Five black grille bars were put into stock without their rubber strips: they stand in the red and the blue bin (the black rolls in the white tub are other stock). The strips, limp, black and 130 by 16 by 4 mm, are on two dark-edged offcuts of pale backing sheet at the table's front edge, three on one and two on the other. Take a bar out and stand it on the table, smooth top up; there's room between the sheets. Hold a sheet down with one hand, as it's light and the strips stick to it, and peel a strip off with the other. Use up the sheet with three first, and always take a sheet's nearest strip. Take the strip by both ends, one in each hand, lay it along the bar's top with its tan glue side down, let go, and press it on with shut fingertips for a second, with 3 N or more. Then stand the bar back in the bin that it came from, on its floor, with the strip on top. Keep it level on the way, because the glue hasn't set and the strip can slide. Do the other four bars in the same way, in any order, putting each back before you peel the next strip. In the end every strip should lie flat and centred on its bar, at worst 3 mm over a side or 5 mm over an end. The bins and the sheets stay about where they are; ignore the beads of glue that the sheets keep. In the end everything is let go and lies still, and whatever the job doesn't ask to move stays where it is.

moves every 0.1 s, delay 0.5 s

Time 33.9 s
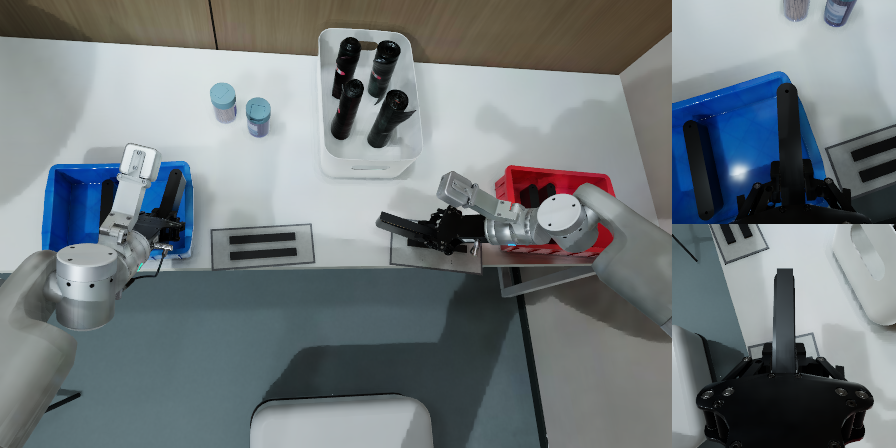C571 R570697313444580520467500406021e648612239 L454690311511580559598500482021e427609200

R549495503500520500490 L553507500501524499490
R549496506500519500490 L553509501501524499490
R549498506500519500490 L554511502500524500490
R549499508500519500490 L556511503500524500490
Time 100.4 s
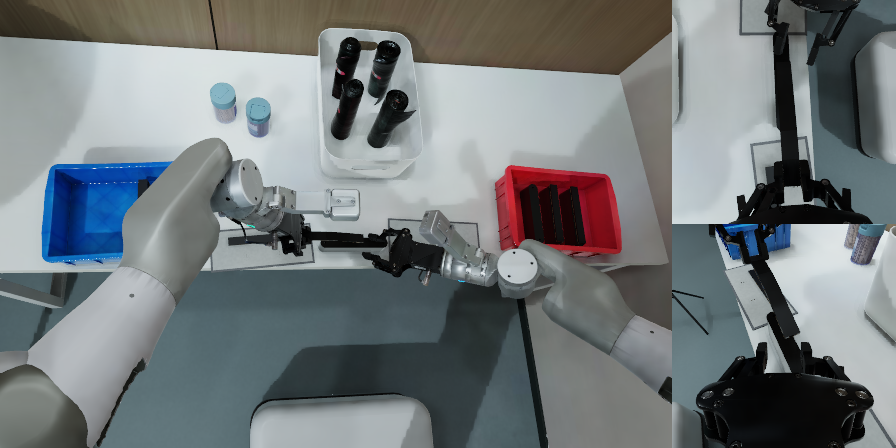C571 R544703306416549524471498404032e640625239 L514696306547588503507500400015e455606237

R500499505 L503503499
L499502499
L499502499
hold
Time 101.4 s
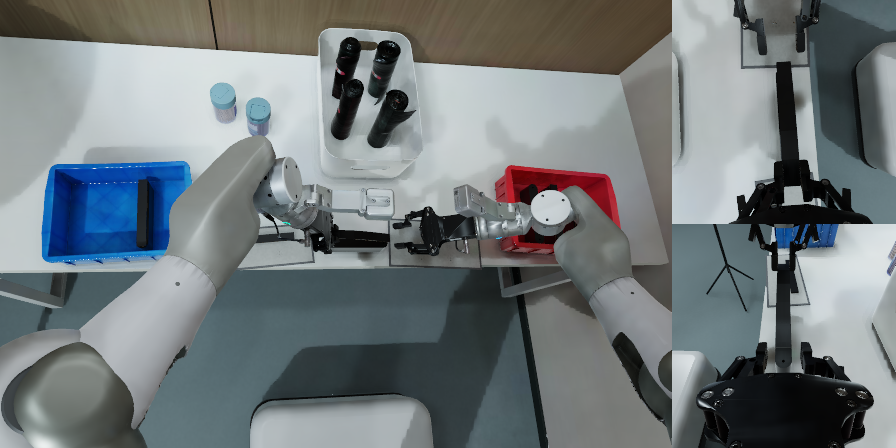C571 R556700310414550496505500400032e624628244 L526696308547588502505500400015e461607240

R482505496
R484504496
R491502498500500500480
R497502499500500500480
R501502499500500500486
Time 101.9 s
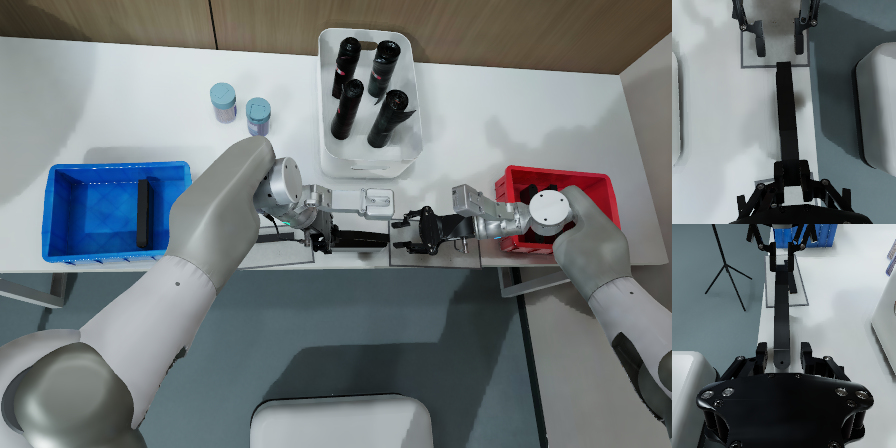C571 R554700310414550496504500400032e623628244 L526696308547588502505500400015e461607240

hold
hold
hold
R501500500500500500507
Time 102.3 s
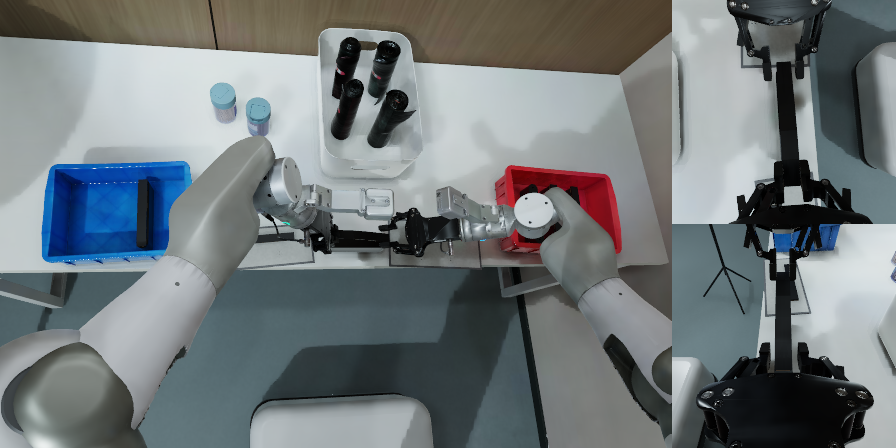C571 R549701310413550497504500400015e622628244 L526696308547588502505500400015e461608240

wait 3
R501505500500500495500 L500508500500500502500
R502509500500499491500 L500516500500500504500
R501510500501499489500 L500523500499500505500
R500511501501499488500 L499525501499500506500
R500509500501499491500 L500520500500500504500
R499507501501499495500 L500514500500500503500
R498506500 L499511500
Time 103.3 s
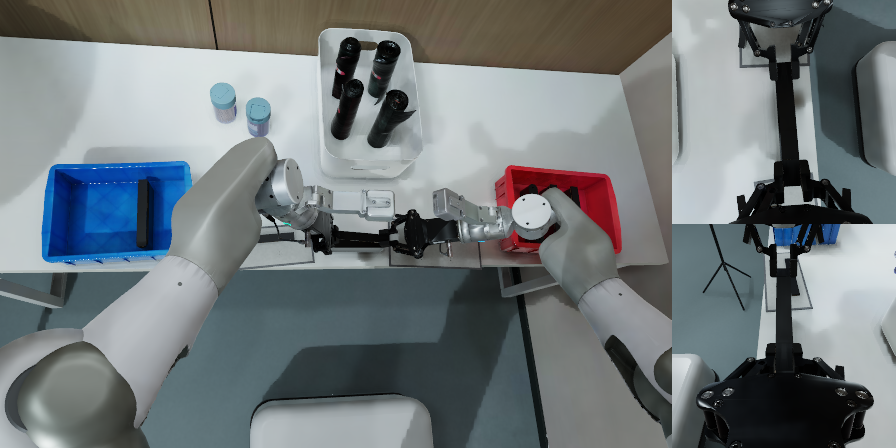C571 R549703309416553496504500400015e622628245 L526698308546589502504500400015e462608241

R499507500 L500509500
R499505499 L500505499
R499502500 L500502499
R499500500500500500514 L500501500500500500514
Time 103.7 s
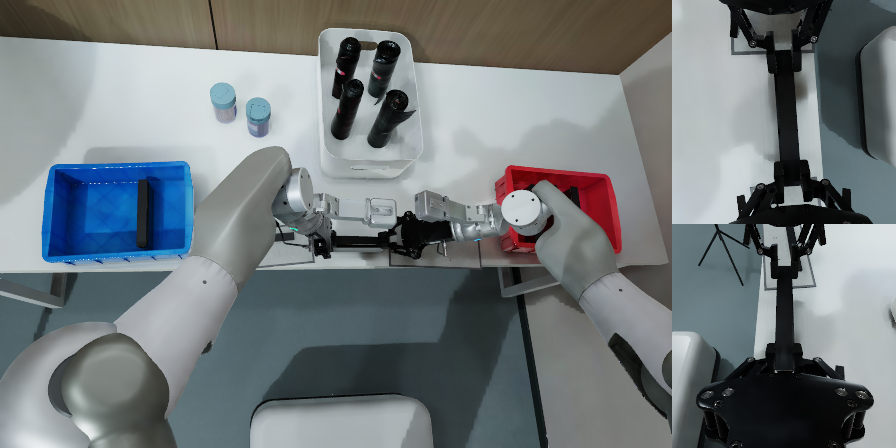C571 R550708309424565496505500400015e621625246 L526707308540591502504500400015e467611242

R499499500500500500512 L500501500500500500512
R499500500500500500509 L500501500500500500509
hold
hold
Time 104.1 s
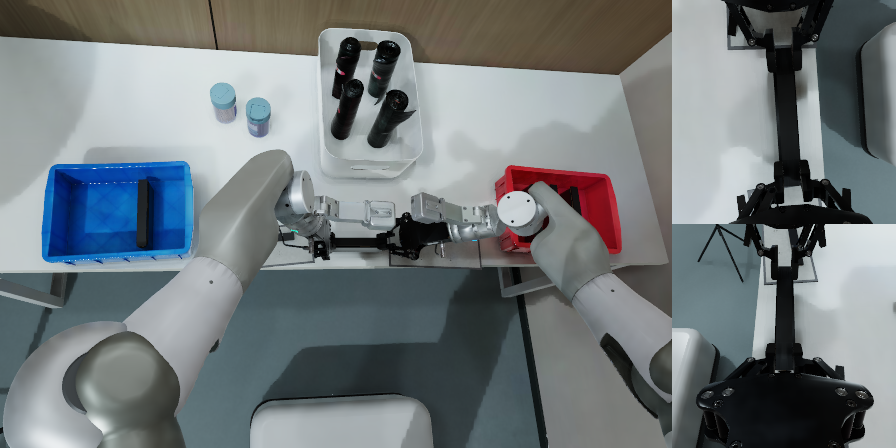C571 R550710309424565496505500400015e620626246 L526709308540592502505500400015e468613242

R498500499
hold
hold
hold
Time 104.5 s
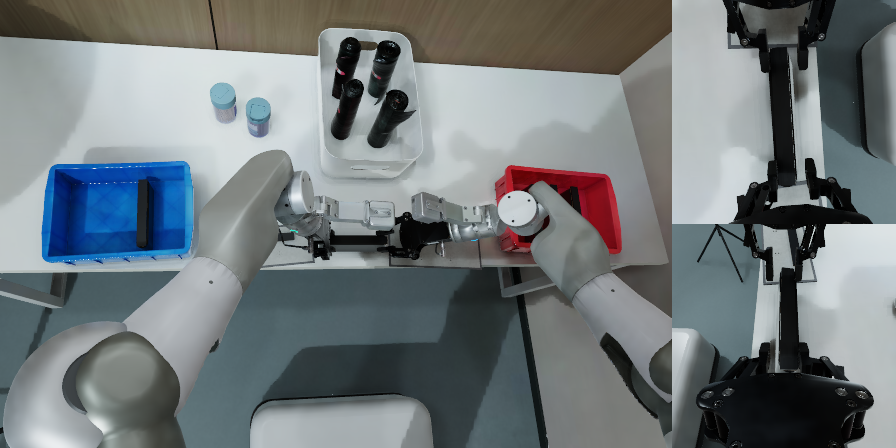C571 R550710310424565496505500400026e620626246 L526709308540592502505500400026e468613242

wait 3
R503492500 L500493500
R506483500 L501487500
R517473504501504500500 L505487502501500496500
R525469506500507499500 L511490504501499492500
R540476505499514498500 L514497503500499490473
R549484505499521498500 L516501503500499490473
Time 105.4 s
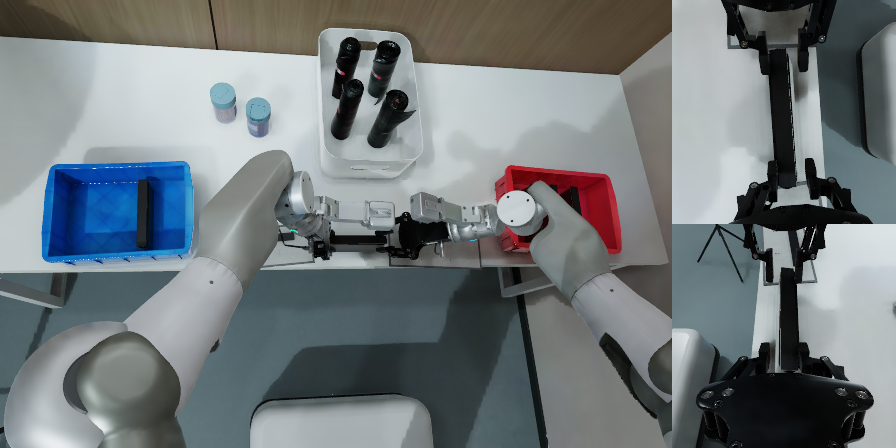C571 R550710309424565496505500400027e621625246 L526709308540592502505500400026e468613242

R558491502498524498500 L518503502500500490484
R556492502498524498500 L519503502501500489500
R555492503498525498500 L512505502500499492500
R554492505498525498500 L507508501500499496500
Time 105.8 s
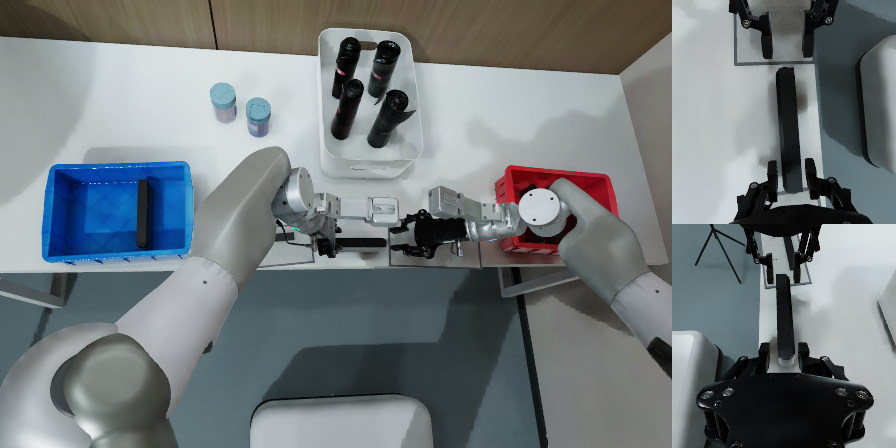C571 R557701309425566501497499400027e634618244 L529705308546589502505500400021e467612242

R552492509498525498500 L504508500
R550492511498525498500 L502508499
R548493514499525498500 L500506500
R546494517499526498500 L501505499
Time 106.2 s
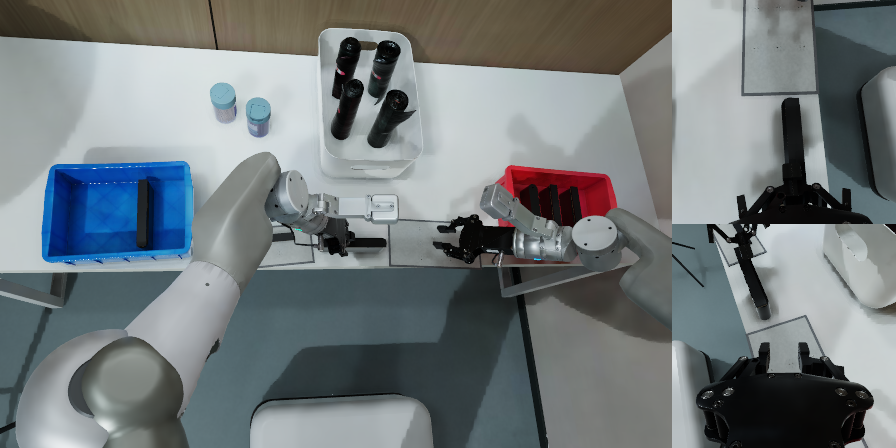C571 R579699310433570524463496407027e655611234 L536706309558581503505500400000e469617241

R542496519498525498512 L501504499
R541497521498525498512 L500503498
R539497524498525498508 L499503498
R539498526498526498500 L499503498
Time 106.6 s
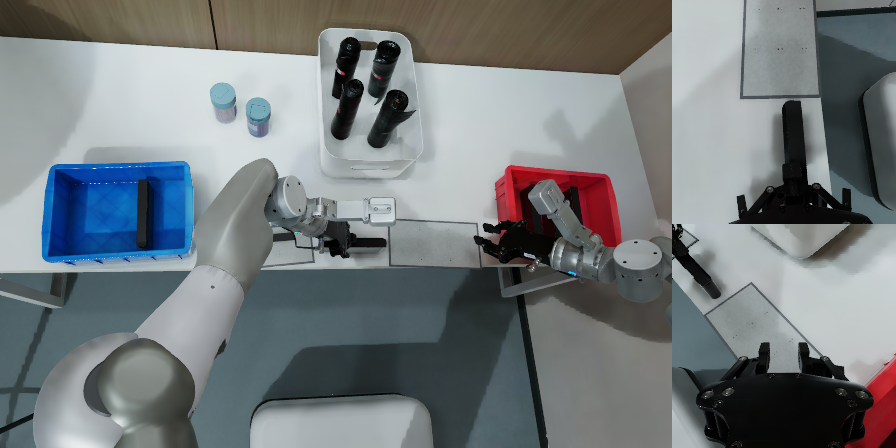C571 R601697313448574544432495427027e666608223 L537709310560580504505501400000e471620241

R537498527498525497500 L499503497
R536498527498525497500 L499503497
R528497522499520498500 L499503498
R520498516499514499500 L499503498
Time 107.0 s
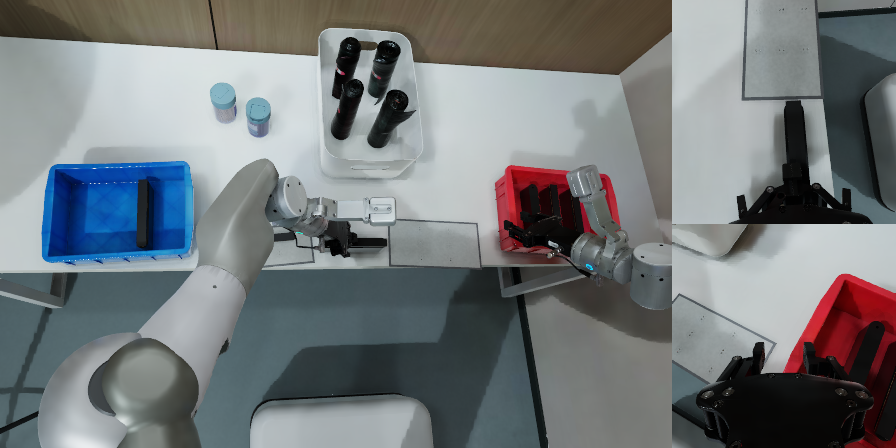C571 R618696321470577557410496457038e668608220 L537709310561579504505501400000e471620241

R511499509500507500500 L499503497
R504498504 L499503497
R502498501 L499503497
R502498502 L499503498
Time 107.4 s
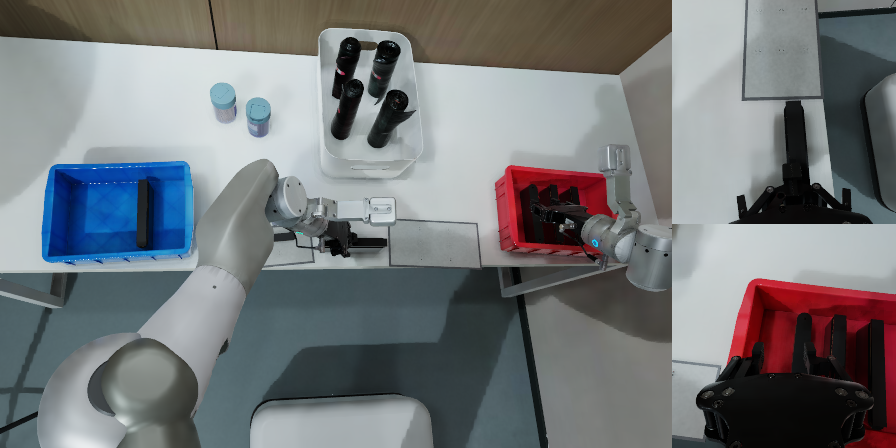C571 R633696331494580560400500491038e665609223 L537709310561579504505501400000e471620241

R503498502 L499503498
R503498502 L499503497
R502498501 L499503497
R502499501 L499503497
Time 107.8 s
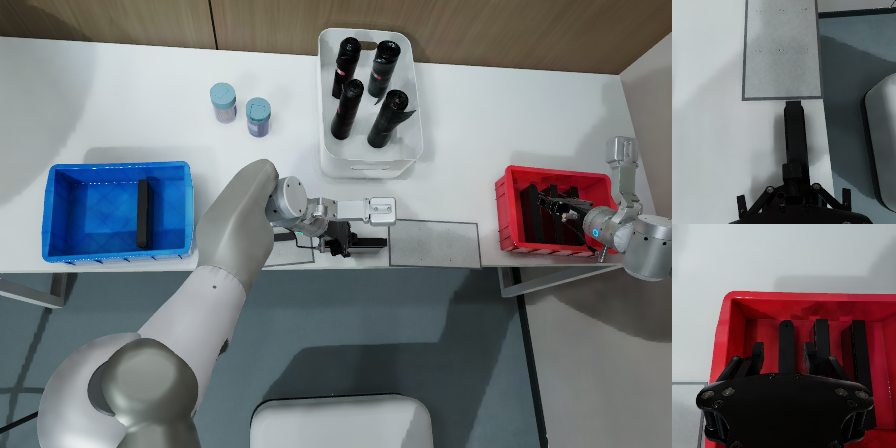C571 R637696333500580560400500500038e663610225 L537709310561579504505501400000e471620241

L499503498
L499503498
L499503497
L499503497
L499503497
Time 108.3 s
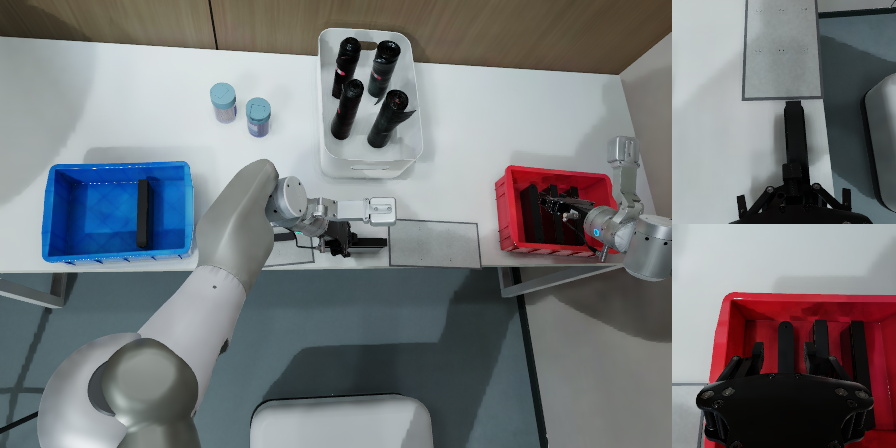C571 R637696333500580560400500500038e663610225 L537709310561579504505501400000e471620241

R500508496 L498498499
R499517492 L498493501
R500528486 L495492500
R500531484 L493492499
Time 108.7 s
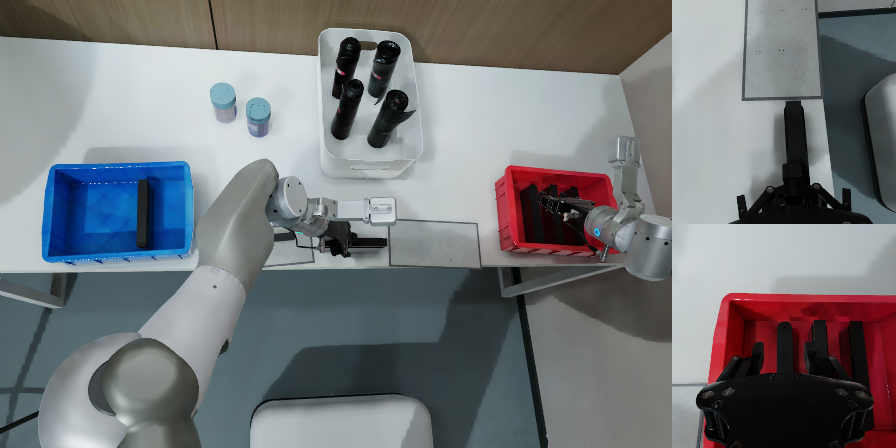C571 R637696334500580560400500500038e663610225 L537709310561579504505501400000e471620241

R500528485 L491494497500500500540
R500523487 L491494496500501500540
R499518489 L493503497500500500534
R499517489 L496511498500500500514
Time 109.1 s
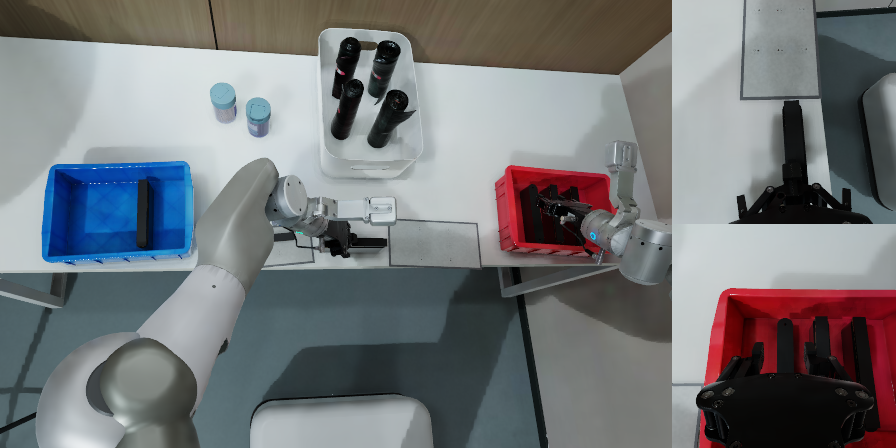C571 R637699332500579561400499501038e664611225 L537708310560580503505500400000e471620241

R499511493 L498516498
R499506496 L500516499
R499502499499500500471 L500509500500500500468
R499502499499500500471 L500503500500500500468
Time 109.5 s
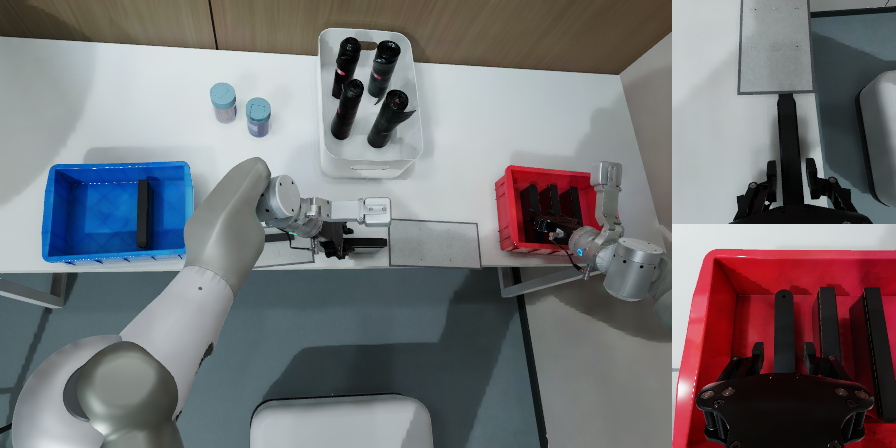C571 R638708328500579561400500501038e664614224 L534707308560580503504500400033e468619240

R499502499500499500481 L500500500500500500478
R499501499500499500490 L500500500500500500489
R500501498500500499490 L500500500500500500489
R500501498499500499490 L500500500500500500489
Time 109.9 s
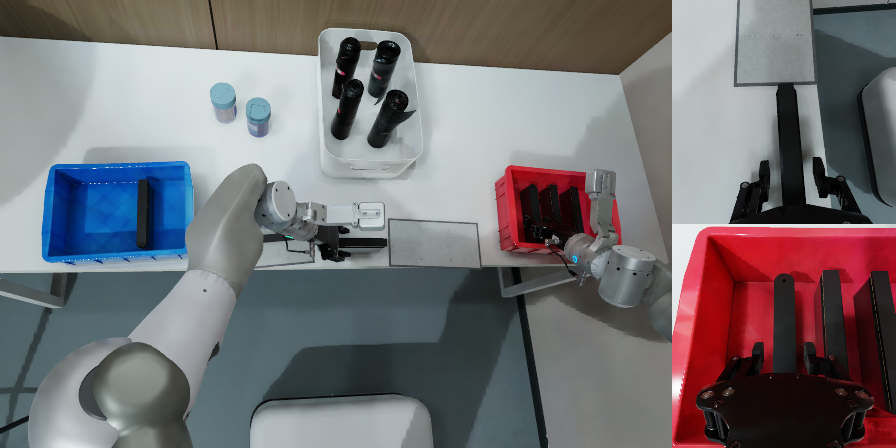C571 R637712326500580561400500501034e664616223 L533712308561580503504500400036e469621240

hold
hold
hold
hold
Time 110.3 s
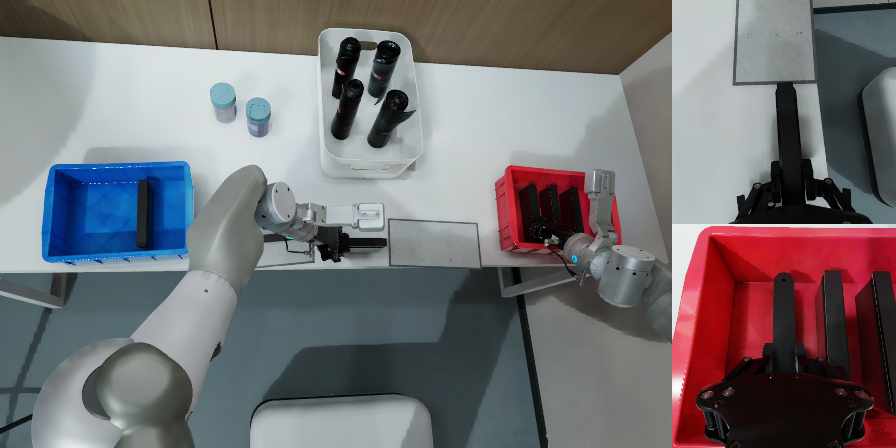C571 R637712326500579561400500500020e663616223 L533712308560580503505500400021e470621240

R500492500 L499492500
R500484500 L499485500
R501467502 L492474502
R501454504 L487468502500498500490
R495452504503497501490 L473471503500490500490
R489458501502494501490 L463476502501484500490
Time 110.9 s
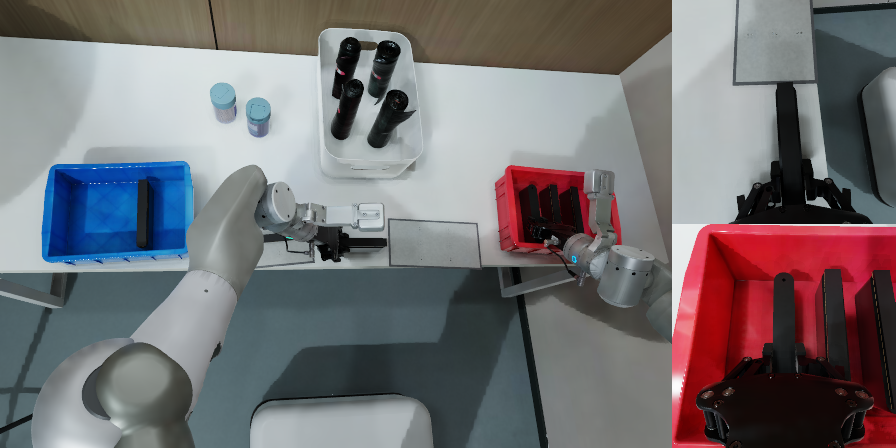C571 R637712325500580559400500500020e664614223 L534712307560580502504500400021e468620240

R477472495501487501490 L451482499501479500490
R466482493502481501490 L449484498500476499490
R461493488501478500490 L447486498500475499490
R459496486501477500490 L447487497500475500490
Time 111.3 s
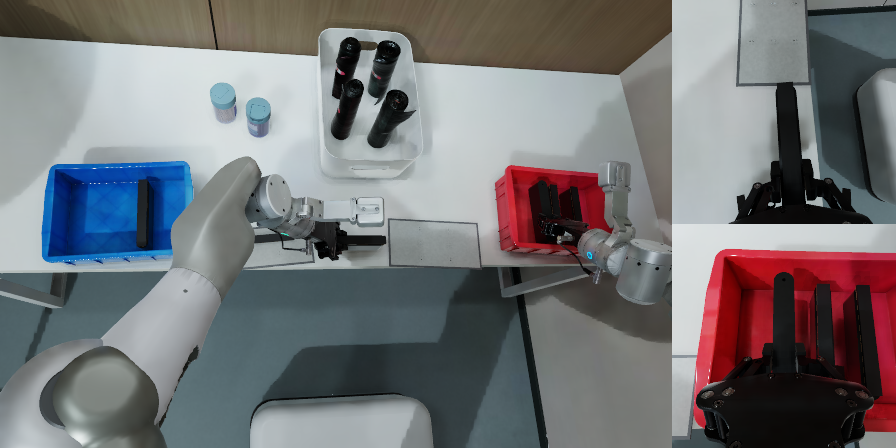C571 R636698324499581559400500498020e667610220 L529702308560580505510499400021e460615237

R457498487501477501490 L447489496500476500490
R455499488501476501490 L447490497500477499490
R453501490501476500490 L447492497499477499490
R453502492501477500490 L446492498500477500490
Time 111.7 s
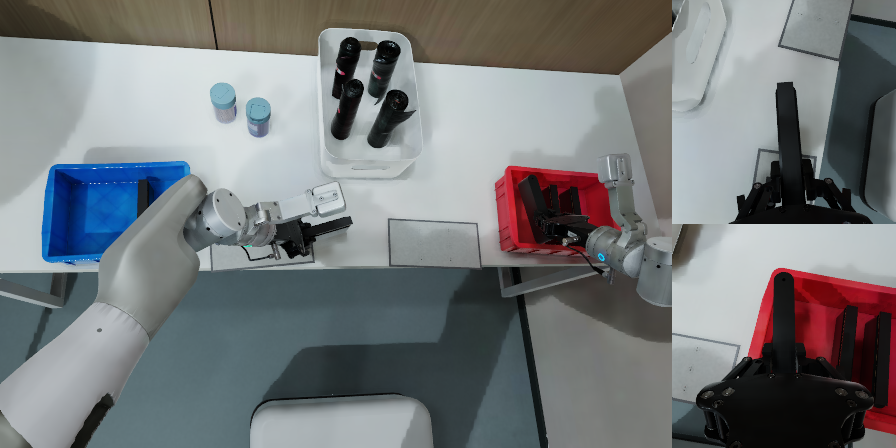C571 R626691321486580558403500477020e669607218 L511697308556580523538500407021e445611227

R451503495501477500490 L447494499500477500490
R450505496501477500490 L447495499499478500490
R447507498501477501490 L447497500500479500490
R447509499501477501490 L447497501500479500490
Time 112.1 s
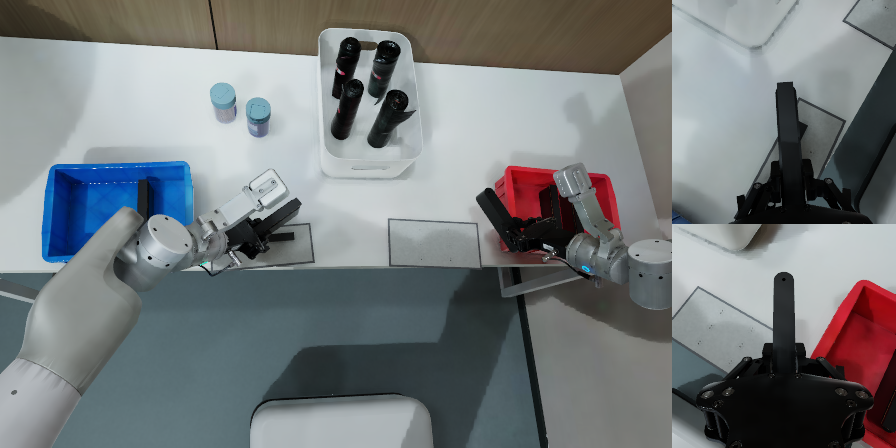C571 R608692315467580550416499445020e668606221 L490693308545580541567500426021e433608214

R447510500501477500490 L446500501500480500490
R446511499501477500490 L445500502500480500490
R446512499501478500490 L445501502500480500490
R447512499501478500490 L446500503500480500490
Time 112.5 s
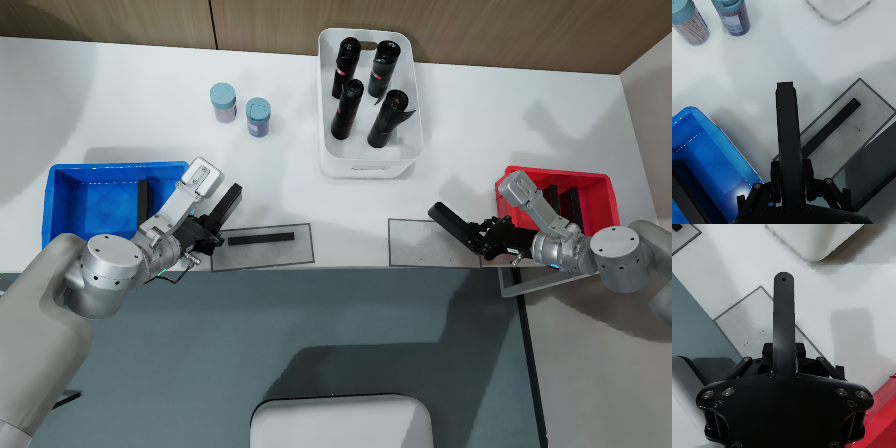C571 R587695312452580535440499420020e660607230 L468690309529580553587500451021e428606204

R449512499501478500490 L447500503500481500490
R452511499500480500490 L448500503500481500490
R465508500500486500490 L461500502500486500490
R477505501501491500490 L476499502501491500490
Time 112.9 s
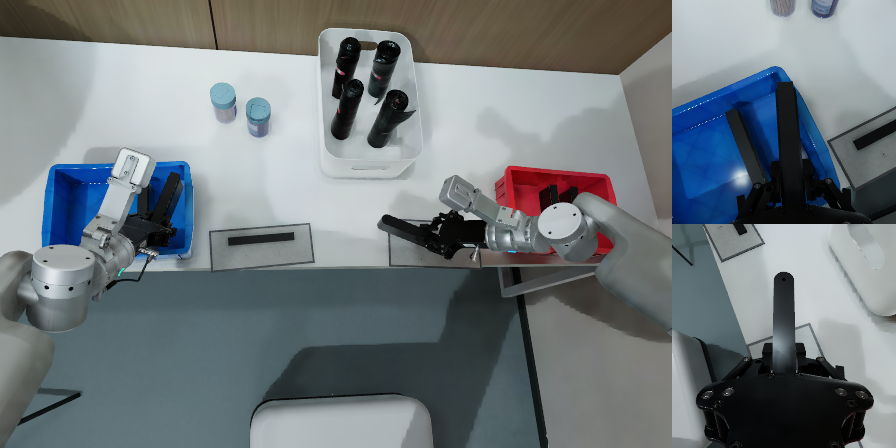C571 R565700311443580518470499405020e644610241 L447690310513580559598500479021e426605199

R491503502501496500490 L490499502501496499490
R497501501 L497500501
hold
hold
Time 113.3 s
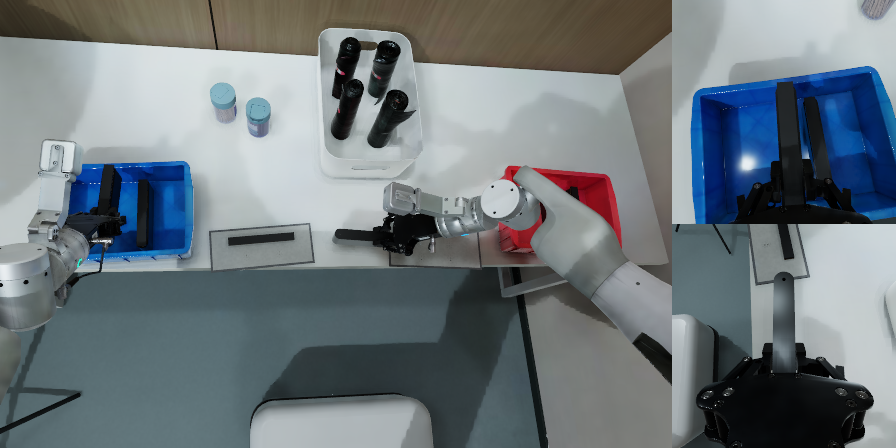C571 R546704310440580500499499400020e623615249 L426691311497580560600500505021e426606198

hold
hold
R500506501 L500507500
R500513501 L501514500
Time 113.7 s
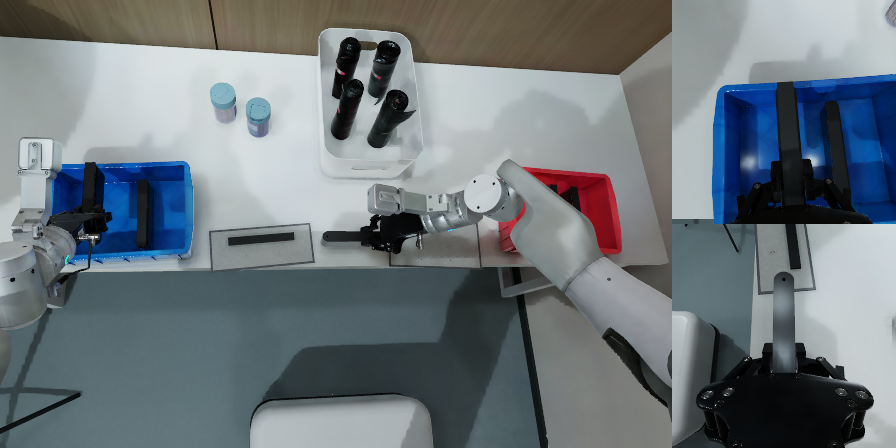C571 R542706310440580497505500400020e615617249 L421691312494580560599500511021e426606199

R498515499 L501526498
R498514498 L501533499
R498511499 L500536498
R498509499 L500534498
R499504499 L500525498
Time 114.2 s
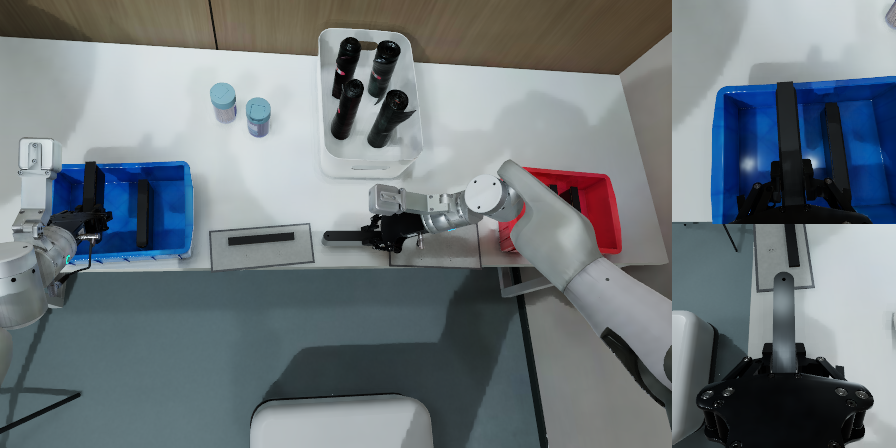C571 R542708311440580497505500400021e614618249 L422693312494579561599499511021e426607200

L500518498
L500512499
L500510499
L500506499
